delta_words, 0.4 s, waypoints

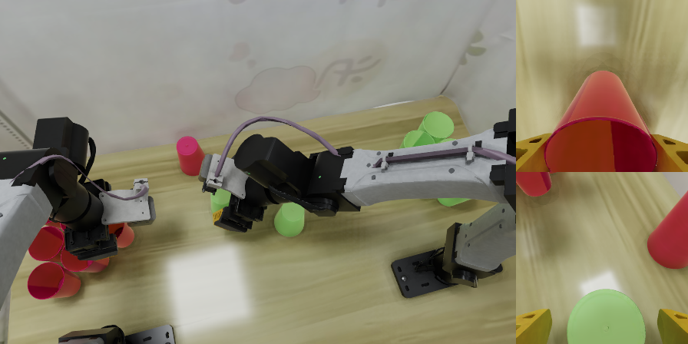R -64 637 217, -70 70 12, 17 0 99, 69. L -263 619 154, 0 100 0, 26 0 -97, 59. Camera 713, 0 92 38, 100 0 0

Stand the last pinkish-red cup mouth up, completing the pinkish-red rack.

R down 3 cw 1 open 1 L down 13 near 1 tipaway 1 tipright 1 close 11
